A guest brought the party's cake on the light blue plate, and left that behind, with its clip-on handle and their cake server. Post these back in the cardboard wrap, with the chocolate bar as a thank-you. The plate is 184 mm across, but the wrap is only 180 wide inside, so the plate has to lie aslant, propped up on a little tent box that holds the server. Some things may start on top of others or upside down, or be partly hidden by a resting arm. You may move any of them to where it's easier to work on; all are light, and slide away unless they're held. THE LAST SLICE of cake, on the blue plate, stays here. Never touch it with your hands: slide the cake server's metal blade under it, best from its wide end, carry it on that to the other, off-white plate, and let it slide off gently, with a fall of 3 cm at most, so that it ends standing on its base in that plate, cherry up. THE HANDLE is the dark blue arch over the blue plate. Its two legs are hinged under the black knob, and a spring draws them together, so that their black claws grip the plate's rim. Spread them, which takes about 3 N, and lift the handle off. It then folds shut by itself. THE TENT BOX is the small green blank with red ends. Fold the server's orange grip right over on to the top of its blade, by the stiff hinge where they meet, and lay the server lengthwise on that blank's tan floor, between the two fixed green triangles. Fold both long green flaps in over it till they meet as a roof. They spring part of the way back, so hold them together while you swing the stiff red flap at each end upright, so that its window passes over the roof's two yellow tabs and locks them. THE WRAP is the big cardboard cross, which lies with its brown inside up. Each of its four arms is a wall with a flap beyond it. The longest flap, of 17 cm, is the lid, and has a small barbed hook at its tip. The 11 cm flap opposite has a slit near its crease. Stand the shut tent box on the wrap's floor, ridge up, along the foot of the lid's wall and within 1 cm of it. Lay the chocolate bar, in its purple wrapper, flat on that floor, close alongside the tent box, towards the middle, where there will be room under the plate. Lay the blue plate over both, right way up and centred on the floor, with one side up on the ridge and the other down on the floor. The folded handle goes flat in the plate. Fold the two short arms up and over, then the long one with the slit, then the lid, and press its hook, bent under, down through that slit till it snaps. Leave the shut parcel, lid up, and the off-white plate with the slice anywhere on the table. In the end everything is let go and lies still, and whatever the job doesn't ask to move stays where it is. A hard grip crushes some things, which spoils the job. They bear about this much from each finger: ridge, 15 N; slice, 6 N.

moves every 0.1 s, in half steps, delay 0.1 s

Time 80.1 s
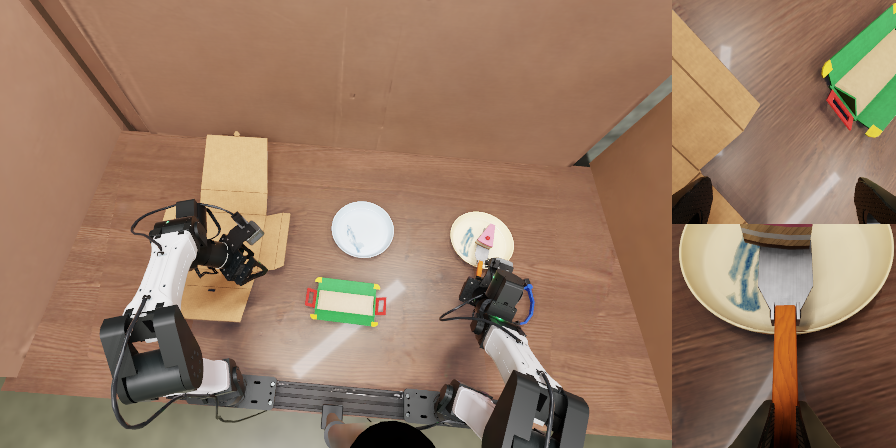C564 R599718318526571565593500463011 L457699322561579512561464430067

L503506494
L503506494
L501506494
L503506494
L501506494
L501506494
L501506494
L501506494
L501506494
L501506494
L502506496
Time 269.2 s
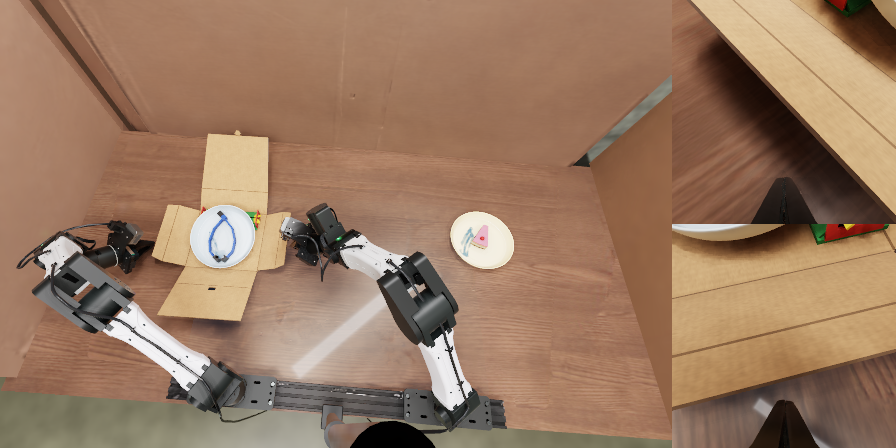C564 R472726344434572524532498595000 L374730346554562557572500431000

R479498496 L531464509509498491500
R488488497 L526450513509500493500
R486480497 L524442516510500495500
R482472498 L526442517510500495500
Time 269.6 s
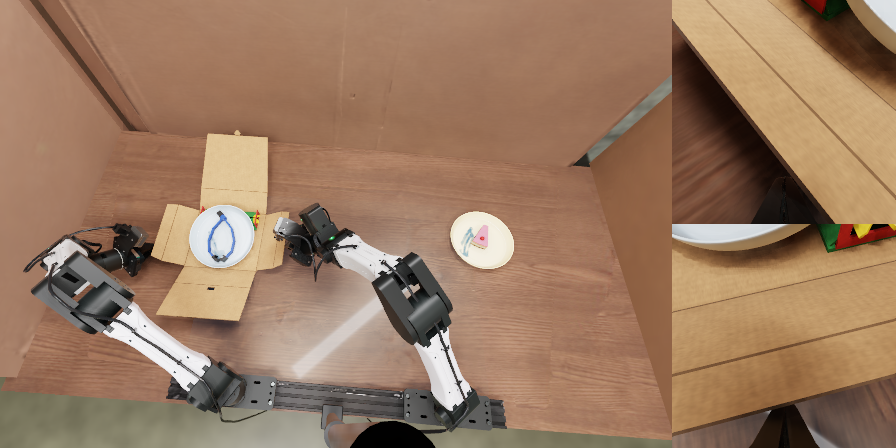C564 R469725343435573522532499595000 L377729345555561557573498432000

R478470498 L532444517510500495500
R476468498 L534448517510500495500
R466476501 L544456520509500493500
R460486504 L553466523509500493500
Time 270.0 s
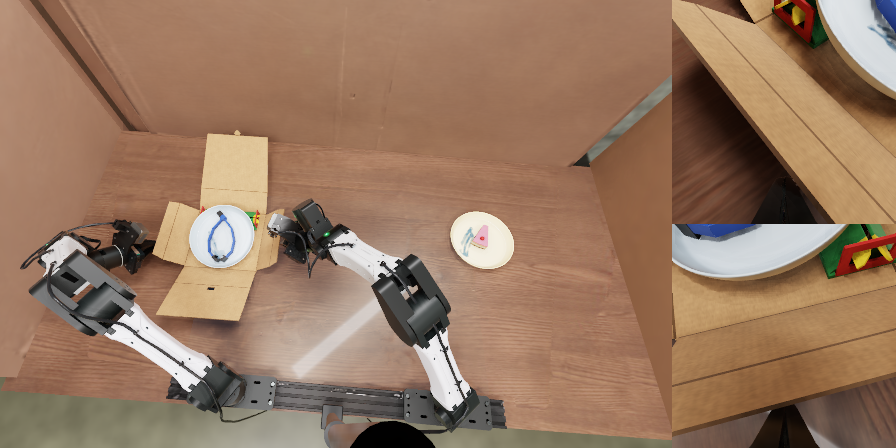C564 R465720344435573522532499595000 L380723345554561557573499432000

R458498502 L558474520507500491500
R462510498 L562476518507500487500
R465518496496502496500 L558478512507500487500
R467516493496502496500 L553478509507500489500
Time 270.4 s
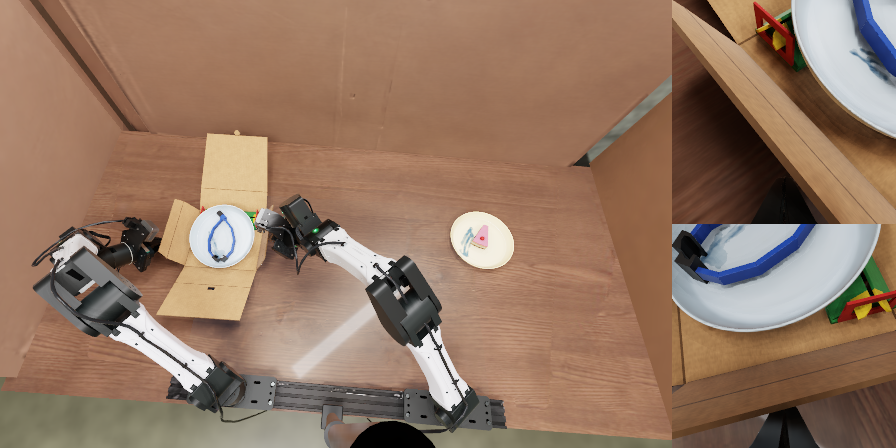C564 R458717345434571523532498595000 L387722346554562558573501431000

R471516493 L549480505507500489500
R471516493 L547480505507500489500
R473520493 L545484505507500489500
R477524492 L541484508507500489500
